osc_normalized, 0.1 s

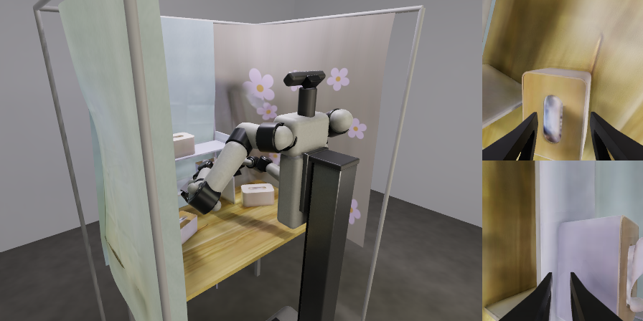R 483 6 225, 70 43 -57, 63 1 78, 15. L 412 220 159, 39 -10 -91, -85 -42 -32, 46. Camera -629 809 795, 72 -60 -34, -64 -77 0

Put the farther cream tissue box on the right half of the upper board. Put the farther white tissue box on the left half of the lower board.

[-0.087, -0.039, 0.033, 0.006, 0.001, 0.003, 0.64, -0.048, 0.010, -0.022, 0.069, 0.015, 0.027, -0.14]
